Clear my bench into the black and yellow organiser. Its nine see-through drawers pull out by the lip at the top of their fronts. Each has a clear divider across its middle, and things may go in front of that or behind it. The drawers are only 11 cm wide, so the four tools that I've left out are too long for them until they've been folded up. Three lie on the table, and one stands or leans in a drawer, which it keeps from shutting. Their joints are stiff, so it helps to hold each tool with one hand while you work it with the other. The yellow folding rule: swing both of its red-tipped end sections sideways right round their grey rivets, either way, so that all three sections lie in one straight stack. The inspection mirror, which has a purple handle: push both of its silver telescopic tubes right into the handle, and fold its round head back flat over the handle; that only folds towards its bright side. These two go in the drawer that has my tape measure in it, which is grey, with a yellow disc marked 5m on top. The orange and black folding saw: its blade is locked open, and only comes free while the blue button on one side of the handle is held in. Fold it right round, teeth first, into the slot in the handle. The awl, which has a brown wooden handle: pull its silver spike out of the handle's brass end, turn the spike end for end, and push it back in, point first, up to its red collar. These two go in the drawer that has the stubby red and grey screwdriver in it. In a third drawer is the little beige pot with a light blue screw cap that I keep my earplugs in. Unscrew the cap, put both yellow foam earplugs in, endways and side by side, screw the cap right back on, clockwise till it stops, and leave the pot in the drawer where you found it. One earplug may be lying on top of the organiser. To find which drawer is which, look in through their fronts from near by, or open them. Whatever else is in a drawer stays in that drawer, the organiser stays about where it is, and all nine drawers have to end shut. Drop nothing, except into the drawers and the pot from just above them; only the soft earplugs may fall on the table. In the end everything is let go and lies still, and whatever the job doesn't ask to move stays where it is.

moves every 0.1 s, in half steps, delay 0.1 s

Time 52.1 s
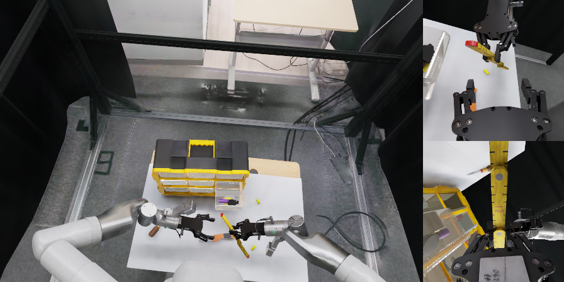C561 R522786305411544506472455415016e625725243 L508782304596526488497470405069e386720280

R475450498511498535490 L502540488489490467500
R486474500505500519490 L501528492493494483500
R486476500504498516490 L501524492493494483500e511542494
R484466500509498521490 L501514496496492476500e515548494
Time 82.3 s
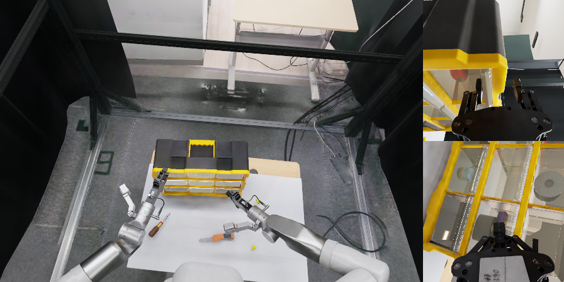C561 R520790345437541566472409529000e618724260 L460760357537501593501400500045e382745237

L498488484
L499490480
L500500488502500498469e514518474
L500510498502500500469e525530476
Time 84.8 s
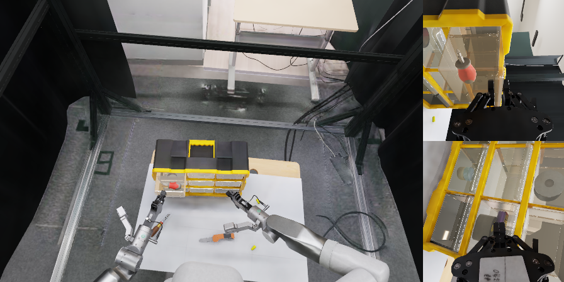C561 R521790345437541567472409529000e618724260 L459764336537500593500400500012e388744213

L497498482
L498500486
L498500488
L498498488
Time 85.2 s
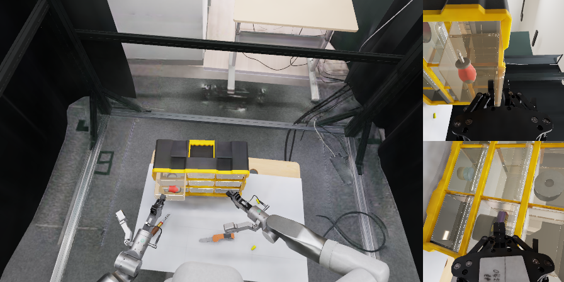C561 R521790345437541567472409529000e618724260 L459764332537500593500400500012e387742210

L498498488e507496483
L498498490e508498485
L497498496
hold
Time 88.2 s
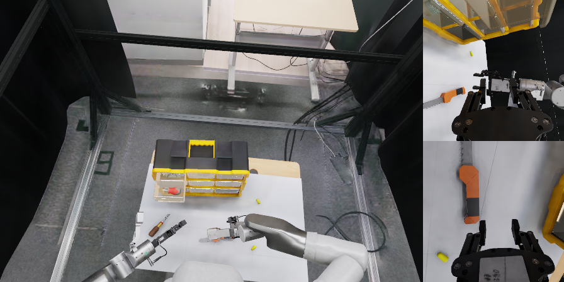C561 R524817313479595524482472594037e609729272 L478783310577519561532406489034e379732220

R498510488489506496500 L509510495501508506500
R496508488491504497500 L507508495501508504500
R498510488490504498500 L509510493501508504500
R498510488490504498500 L509510495501508504500
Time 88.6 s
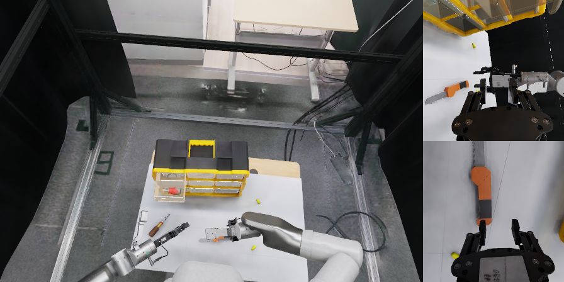C561 R524819310482597516486481597037e607731274 L481785309580522555535407486034e379732222

R498508490491504497500 L507510495499506504500
R498508490491504497500 L507508495501506506500
R498508490491504497500 L507508493501506506500
R496508490492504499500 L509508495501506504500
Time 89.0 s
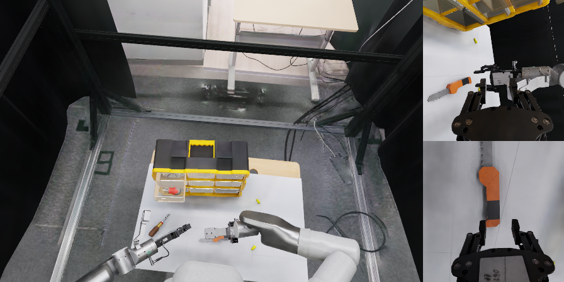C561 R525821308485598511488488599037e605731275 L482787308582524552537408485034e379733223

R497504492494502499500 L505504495
L502502500
hold
hold
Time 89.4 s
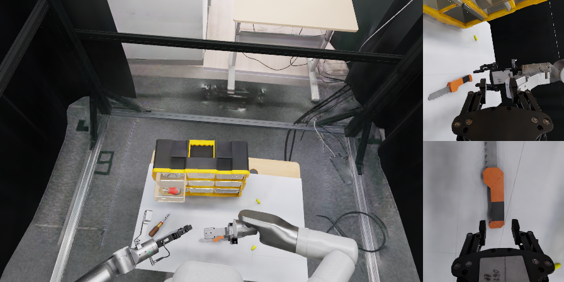C561 R525822306486599508489491599037e604732276 L483787307583525550538409484034e378733224

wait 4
R498520502
R497540505500498500500
R494552503
R494550501
R496532501
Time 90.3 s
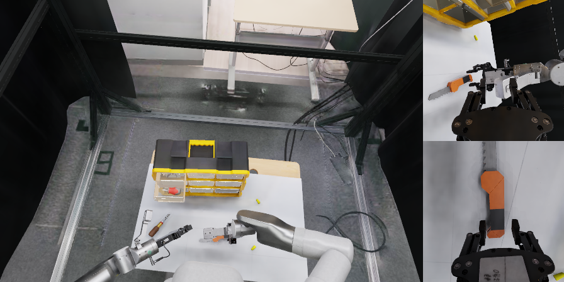C561 R524829307486599507489491599037e602735277 L483787307583525550538409484034e378734224

R498518500
R496512503
R496512501
R498508500500500500463
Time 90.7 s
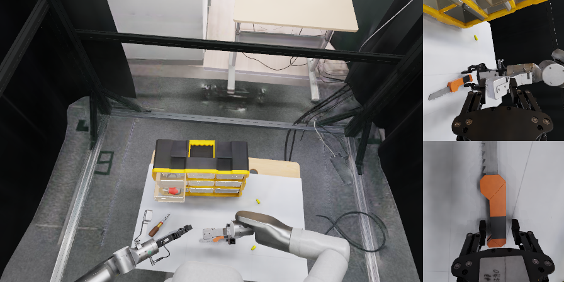C561 R523833307486599507489491599037e601737277 L483787307583525550538409484034e378734224

R500504500502500500463
R500500500502500500474
R500500500500500500480
R500502500500500500479
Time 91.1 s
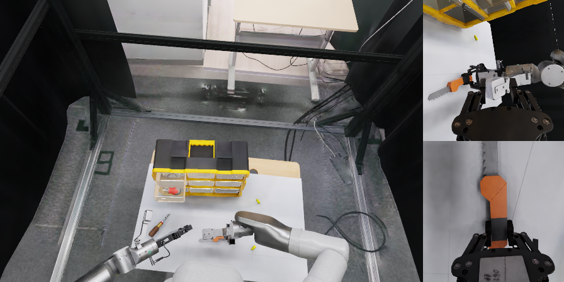C561 R523833308486599508489491599021e601737277 L483787307583525550538409484034e378734224

R500502500500500500480
R500460500
R500420500
R497436507
R497476509
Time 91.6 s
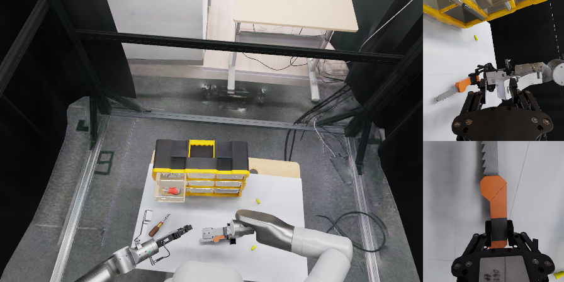C561 R523825307486599507489492599021e602734278 L483787307583525550538409484034e378734224

hold
hold
R500494500507486503490 L510506496499504504500
R498488502511470506490 L519510493499508506500
R500484500513466506490 L527508494501510506500
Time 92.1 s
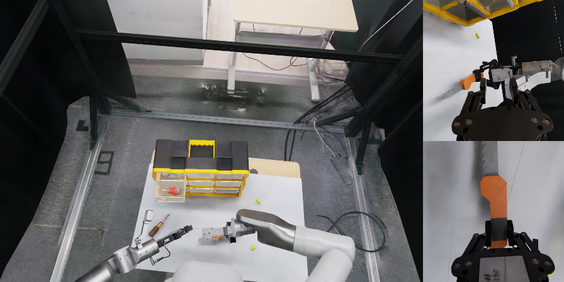C561 R522823308484598509482488598021e603731277 L484789307583528549540410484034e379734225

R501484504515466504490 L528506496501508506500
R500486502515466504490 L528506496499506506500
R500486502515466506490 L527504494499508506500
R500486502513466506490 L529504493501508506500
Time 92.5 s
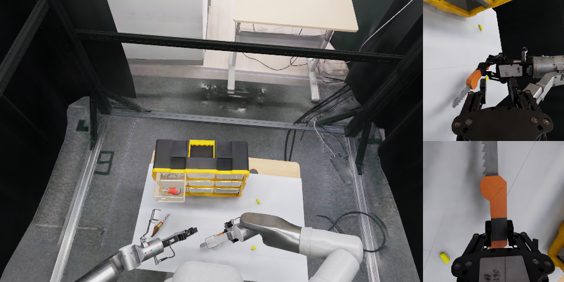C561 R522820308477596514459477588021e606726276 L489792305584533543544412482034e380738226

R500484502515468506490 L528506496501508506500
R501484504515468506490 L529504493501508506500
R498486502513466506490 L528504496501508506500
R499484504515466506490 L530504495501508506500
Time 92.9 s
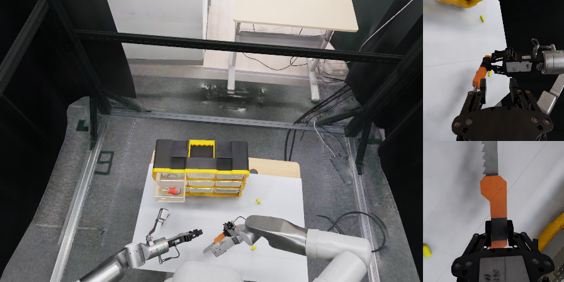C561 R521817308469594517440467573021e610722274 L494794304584538538548415480034e382743228

R499484504515468506490e517492481 L530506495501508506500
R498486502515468506490e517496479 L530504495501508506500
R498486502513468506490 L528506496501508506500
R496484501513466506490 L528506496501508506500
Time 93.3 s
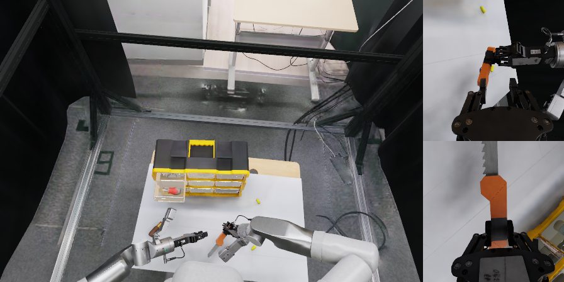C561 R521814309461590518426458553021e613719271 L499796302584543533551417477034e385748230

R499484506515466506490 L528508496499508506500
R501486506515468506490 L528506496499508506500
R501486506515468506490 L528506496501508506500
R501486506513468506490 L528508496501508506500
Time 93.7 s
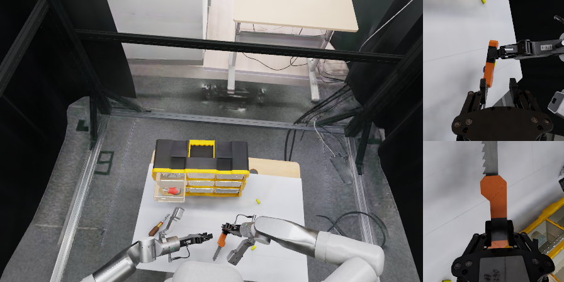C561 R520811309453587516418450528021e614717269 L504799301583548528554420474034e388753233

R501486506513468506490 L528508496499508506500
R501488506513472506490 L526506496501506506500e526530508
R501488504511476504490e507504491 L524504496501504504500e523526505
R501490504509480503490e505506491 L519504495498504502500
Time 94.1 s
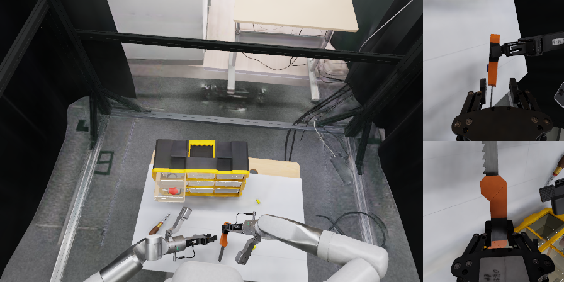C561 R519809310446583512416446505021e615715268 L508801300582552524557423471034e392758235

R499494504505490503490 L512500498
R498496502505490503490 L510500500500502502500
R498494500507486503490 L512502498500504502500
R500492502507486503490 L516502498500504502500
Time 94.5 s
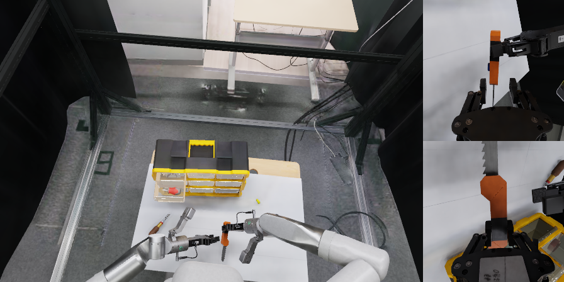C561 R519808310444582510417444494021e616716267 L511802299581554522558424470034e394761236

R501492504507486503490 L514504498500504502500
R501494504505490503490 L512500498
L506500501
hold
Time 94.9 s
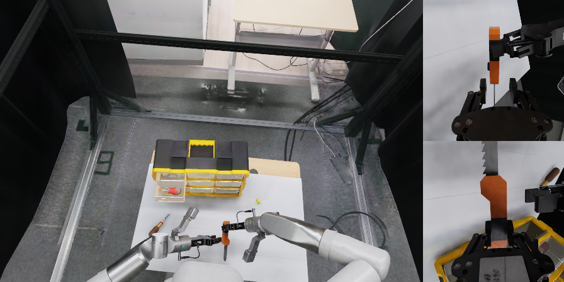C561 R519807310441581508419443485021e616715267 L513802299581555520558425469034e396762238

hold
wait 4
L517510505
L528520510
L532522509
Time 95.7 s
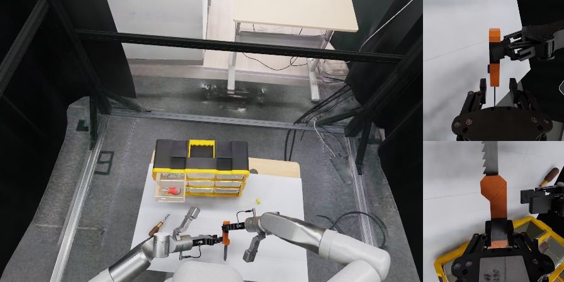C561 R519806310441580508419443485021e616715267 L515804300581555520558425469034e398764238

L519514505
L515510504502502498500
L513512506
L515512506
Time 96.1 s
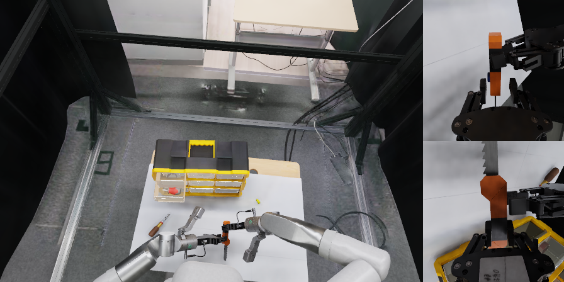C561 R519806310441580508420443485021e616715267 L519807301582554520558425468034e402767240

L513508506
L513506504
L511508504
L511508504
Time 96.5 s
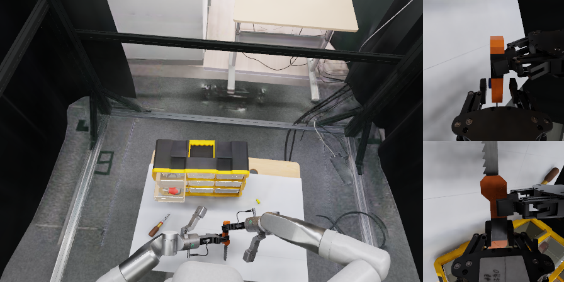C561 R519806310441580508420443485021e616715267 L521809301582554520557425468034e404769241

L509506505
L507502503500500498466
L502500502500500498466
L500500502500500500478
